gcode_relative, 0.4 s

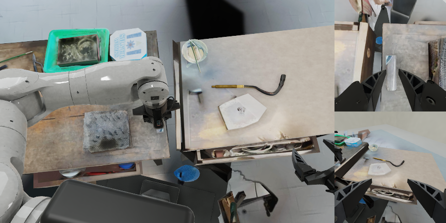R 274 -399 194, 70 36 -62, 48 -87 4, 89. L 298 48 33, -17 -7 -98, -38 93 0, 39. Camera 109 -31 874, 26 6 -96, 23 -97 0

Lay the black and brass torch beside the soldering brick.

T1 G91 G1 X81.4 Y45.9 Z-41.4 A-13.7 B11.4 C26.1 S74.4
T2 G91 G1 X9.2 Y53.0 Z57.0 A-1.3 B-3.5 C4.1 S39.9
